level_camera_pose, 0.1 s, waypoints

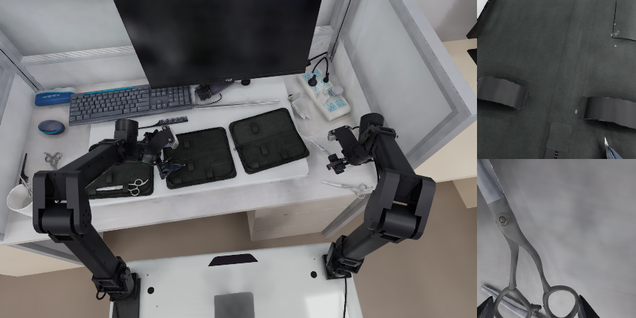R 326 851 416, -10 98 20, 93 2 38, 56. L -222 844 446, 63 71 31, 44 0 -90, 87. Camera 917, -1 89 46, 100 1 0
R582713354490598520593502538056 L445711362563571531544500410087

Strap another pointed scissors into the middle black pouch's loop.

R582709354491597521593501537015 L443715361559575529546498411088
